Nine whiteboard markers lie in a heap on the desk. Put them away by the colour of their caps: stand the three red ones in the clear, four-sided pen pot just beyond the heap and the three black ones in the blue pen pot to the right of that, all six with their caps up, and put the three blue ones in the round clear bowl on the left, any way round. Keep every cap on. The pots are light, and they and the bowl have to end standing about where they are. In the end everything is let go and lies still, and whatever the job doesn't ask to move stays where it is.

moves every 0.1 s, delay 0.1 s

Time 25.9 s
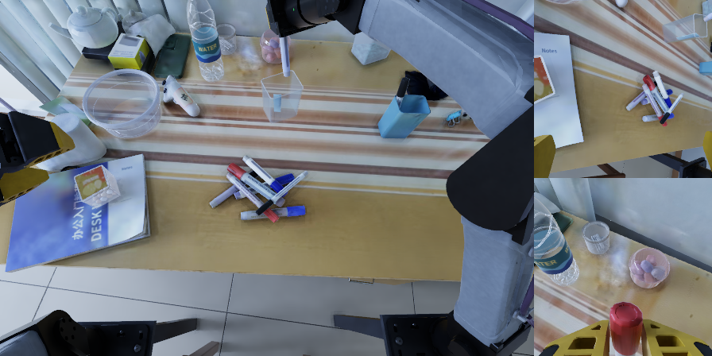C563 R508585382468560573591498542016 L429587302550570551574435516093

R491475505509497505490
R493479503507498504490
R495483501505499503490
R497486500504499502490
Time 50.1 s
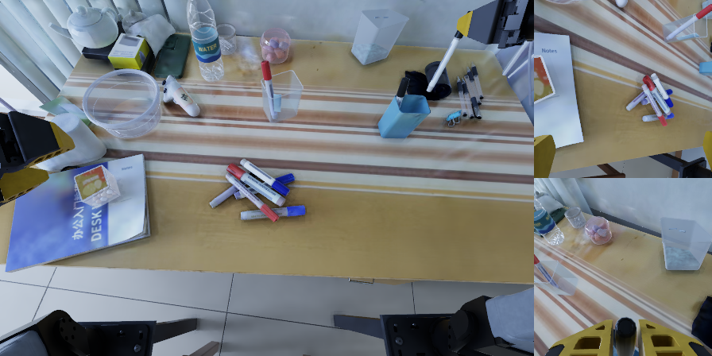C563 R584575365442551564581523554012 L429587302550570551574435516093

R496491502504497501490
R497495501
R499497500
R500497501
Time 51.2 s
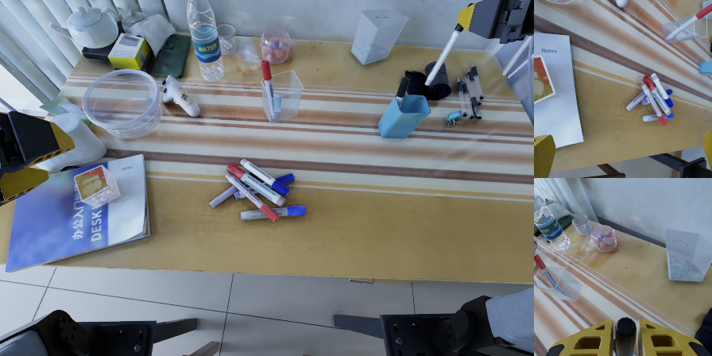C563 R583573365440547564579523557012 L429587302550570551574435516093

hold
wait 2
R505505503503501499490
R510510506507502499490
R509522504506502500490
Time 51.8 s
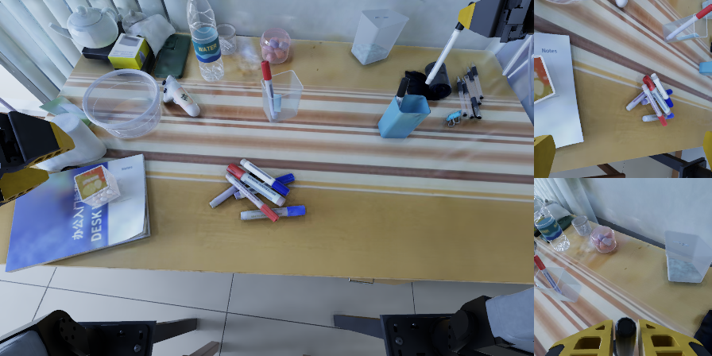C563 R583573366440547565579521557012 L429587302550570551574435516093

R507533499503501500490
R505529496
R503522496503500500490
R503520496505500500490
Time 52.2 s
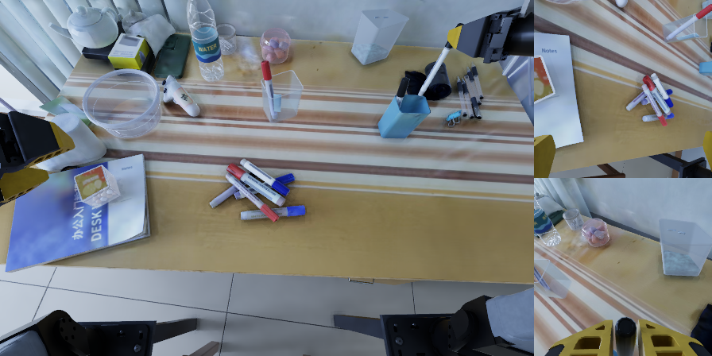C563 R584584366441546566580521556012 L429587302550570551574435516093

R504521496505500499490
R505529495505500499490
R506534495506500499490
R505540492504500500490
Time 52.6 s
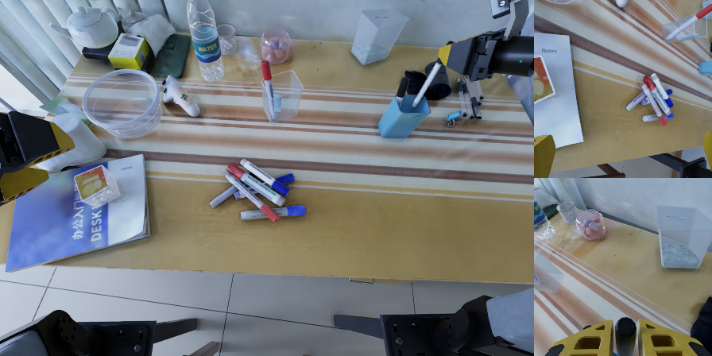C563 R585592365441546567580520557012 L429587302550570551574435516093

R503543491502499500490
R499538491499499501490
R495533490497498502490
R496521491498499502490
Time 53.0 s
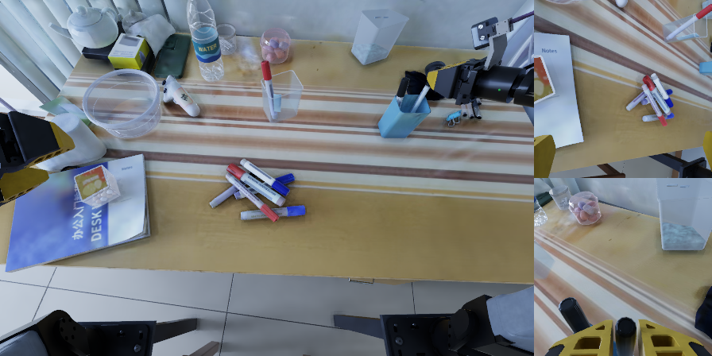C563 R586605363441546566580521556012 L429587302550570551574435516093

R496513493
R497509494
R497508494
R497508494
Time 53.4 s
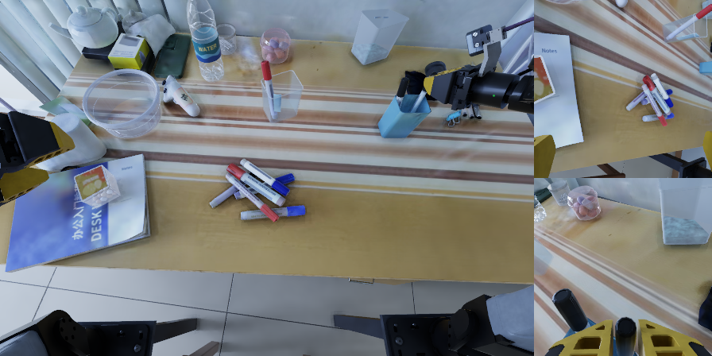C563 R586606363441546566580520557012 L429587302550570551574435516093

R497509493
R497507494
R498503497
R500500499
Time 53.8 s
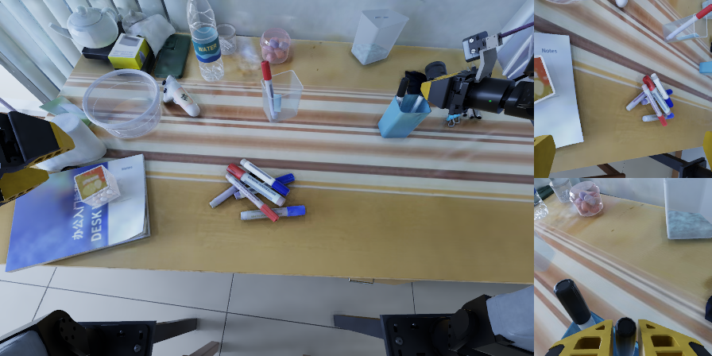C563 R585608361440546565579522557012 L429587302550570551574435516093

hold
hold
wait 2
R500500499499500500514
R500500500499500500510
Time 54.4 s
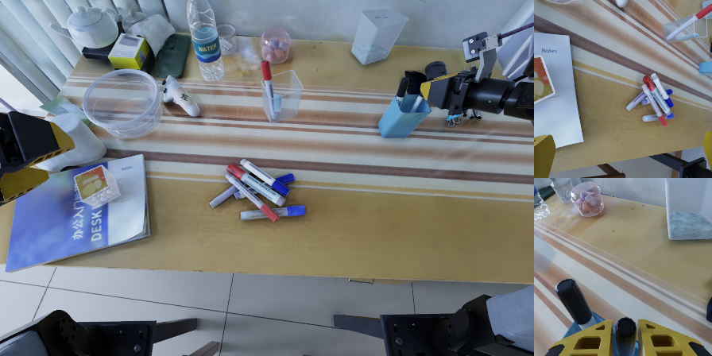C563 R585608361440546565579522557013 L429587302550570551574435516093

R500500500499500500508
hold
hold
hold
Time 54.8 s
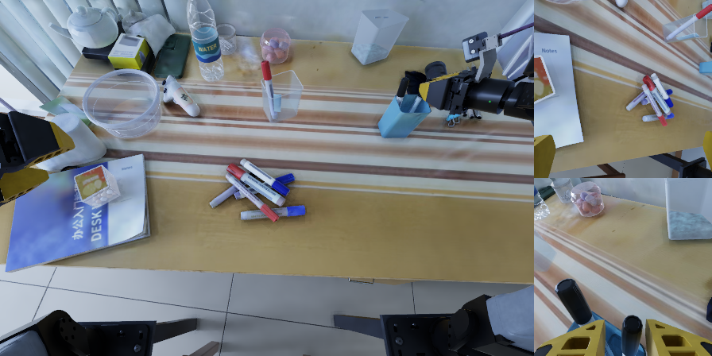C563 R585608361440546565579522557022 L429587302550570551574435516093

R505497488497500501500 L502504506496493501460
R510494477494500502500 L504507511492486503460
R510486458489502502500 L513511516489479506460
R506476443485503502500 L518514517487473507473
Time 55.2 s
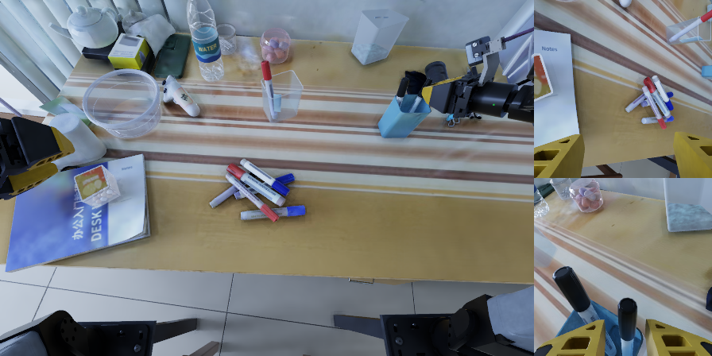C563 R588609358440548564579526555022 L432587303547573550574437522049

R488469427479505501500 L528517518485470509484
R474472417472507500500 L533519520484468510500
R468482411467510499500 L541523519482469511500
R468488410464513499500 L545524519481470512500
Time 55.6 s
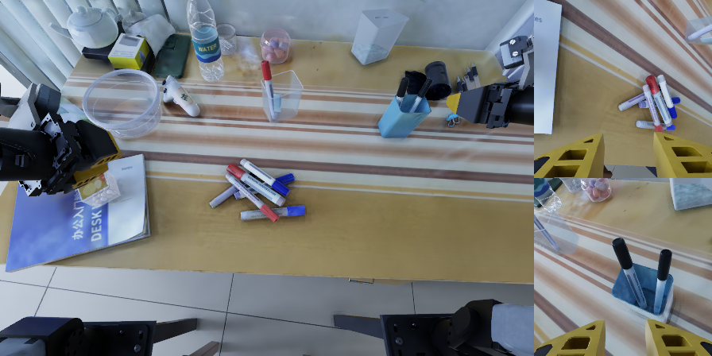C563 R585595337445558559583534544022 L450594305533586538575451546028

R469492412464514499500 L549521520481471514500
R471493414465515499500 L553520516481473515500
R473493425471513498500 L552523511478475517500
R476491437477511497500 L550527505476477518500
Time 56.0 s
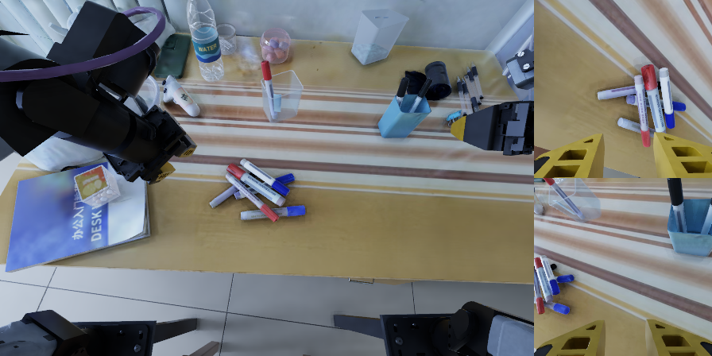C563 R575588314451573547587542526022 L474601311519596522570472565028

R483489459488507497500 L547528505477479518500
R490486478496504497500 L544528504479481518500
R498488490500503497500 L540529508485486514500
R501491495501502497500 L538530511491491511500
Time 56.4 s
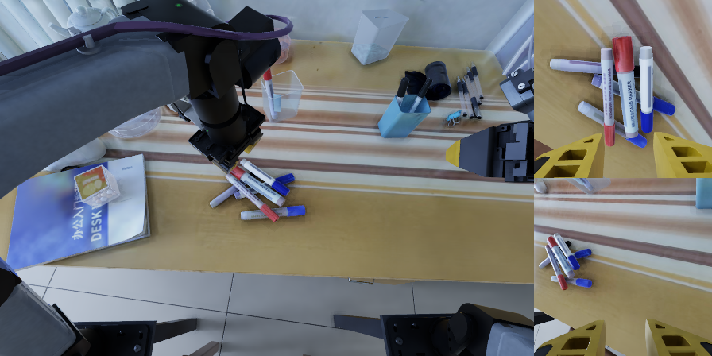C563 R570586305452577543588543520022 L495610317508600504562492578028

R502493495501502497500 L520528508495495508500
R502493495501502497500 L508526506497498507500
R502493495501501497500 L496518501498498506500
R502493495501501497500 L496512500499498505500
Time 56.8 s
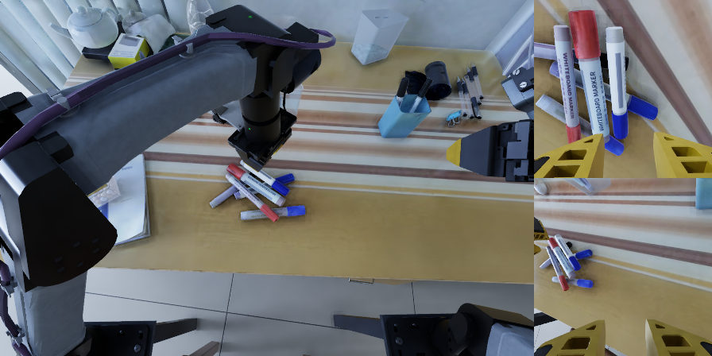C563 R570586305453577543588543520022 L502616320505600501561496579028

R501494496501501497500 L496510501499498505500
R500496498 L496510500499498505500
L496510500499499505500
L496510500499499505500
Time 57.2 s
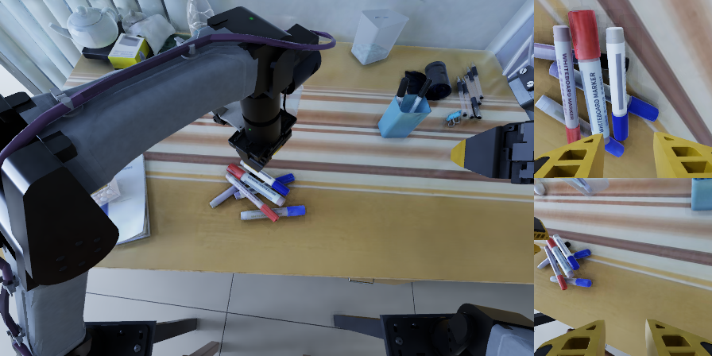C563 R570584304455578544589541520022 L502616320505600501561496579028

L496508501500499505500
L495505501500499504500
L496501501501499503500
L497499500
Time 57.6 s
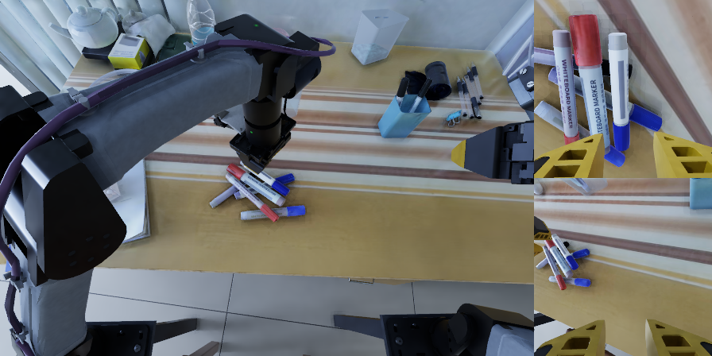C563 R570584304455578544589540519022 L501619320502600500560499580028

L498499499
L498499499
L499499498
L499499498
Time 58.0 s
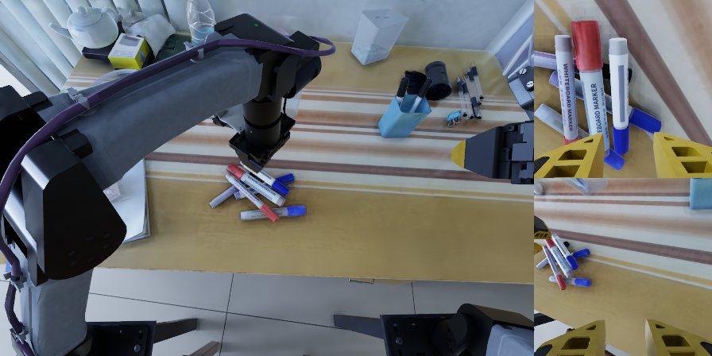C563 R570584304455578544589540519022 L501619321501600501560499580028

hold
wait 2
L504506504501501498500
L507512509503501495500
L508525510503501495500
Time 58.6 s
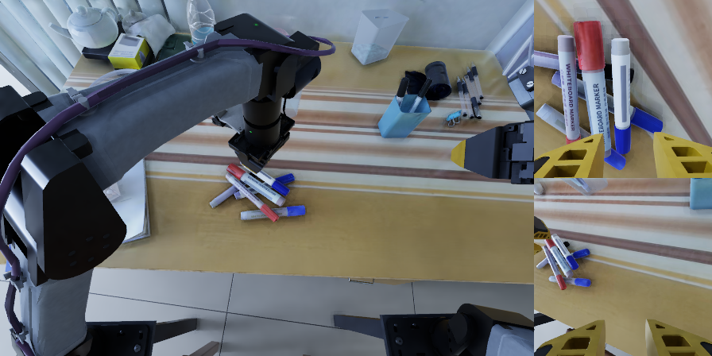C563 R570584304455578544589540519022 L501619321501600501560498580028

L509538509503501495500
L508539505502502496500
L507538503501502497500
L503530500499501498500
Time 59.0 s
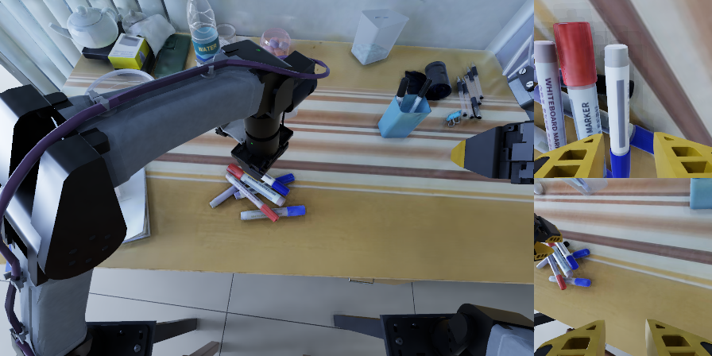C563 R570584304455578544589540519022 L501629321501600502560498580028

L500525498498501500500
L500517498
L501513499
L501511500
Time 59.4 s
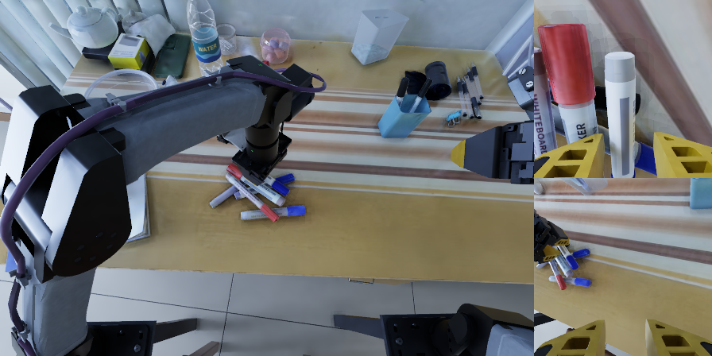C563 R570584304455578544589540519022 L501632320500600501560499580028

L501510499
L501510499
L501510499
L501508499
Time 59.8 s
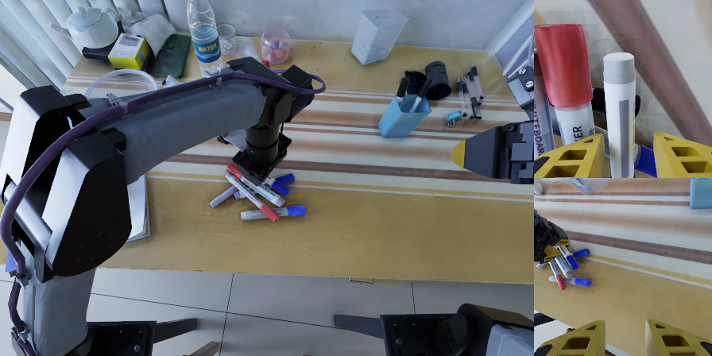C563 R570584304455578544589540519022 L501633320500600501560499580028

L501506500
L501503500
L501502499
hold
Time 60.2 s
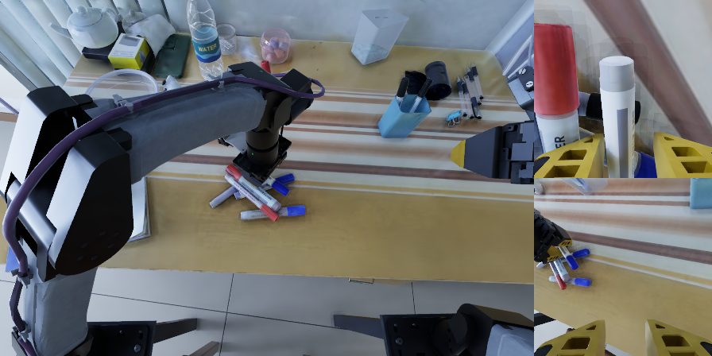C563 R570584304455578544589540519022 L501635321501600501560499580028

hold
hold
hold
hold
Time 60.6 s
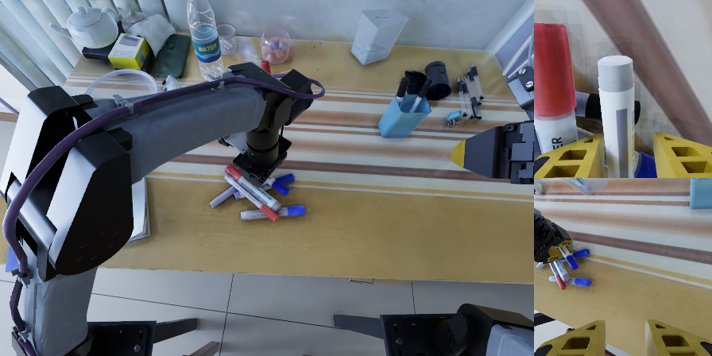C563 R570584304455578544589540519022 L501635321501600501560499580028

L500500499499500500473
L500500499500500500473
L499499500500500500485
L499499500500500500485
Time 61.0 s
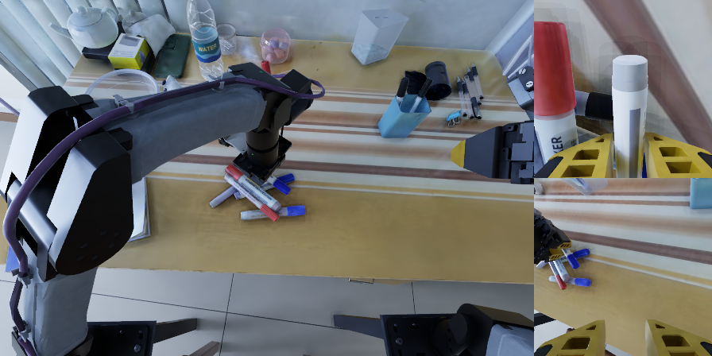C563 R570584304455578544589540519022 L501635320501600500561499580016

L499499500500500500485
L493490497498500502490
L485480496496500504490
L474465501497503505490
L465451509498504504490
L449444526503506504490
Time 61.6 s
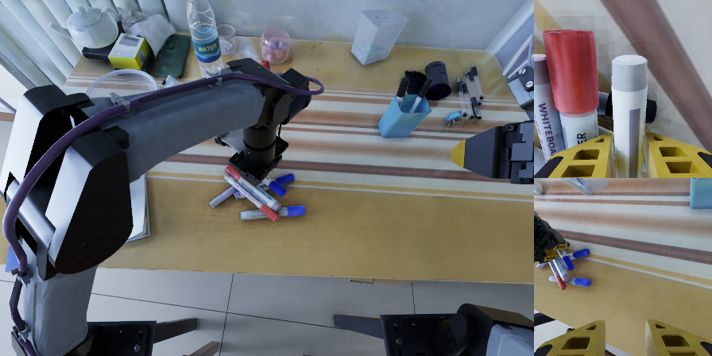C563 R570584304455578544589540519022 L498633319498600496562505578016

L436439536507507504490
L425440542510508505490
L421442545513508506490
L420447544513509507490
